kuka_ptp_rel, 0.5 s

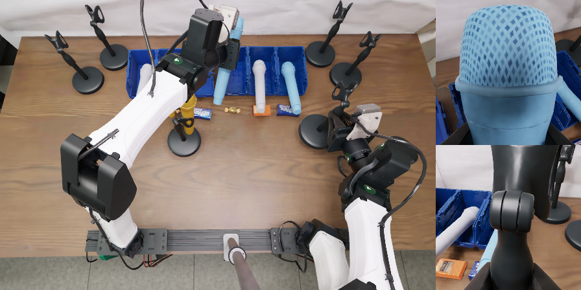R joints -28 57 21 16 -36 -10, 318 -309 211, 95 15 -27, 15 -99 -2, 24. L joints -29 112 97 -17 2 -10, 503 -37 260, 72 -44 -53, -42 -89 17, 37. Camera 57 -4 791, 30 1 -95, 0 -100 -1

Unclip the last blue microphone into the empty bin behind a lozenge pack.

R: PTP_REL {A1 2.76, A2 12.55, A3 6.63, A4 7.30, A5 10.84, A6 3.10}
R: GRIP(0.0)
L: PTP_REL {A1 2.81, A2 7.08, A3 9.09, A4 -13.66, A5 -1.51, A6 -3.07}
L: GRIP(0.0)
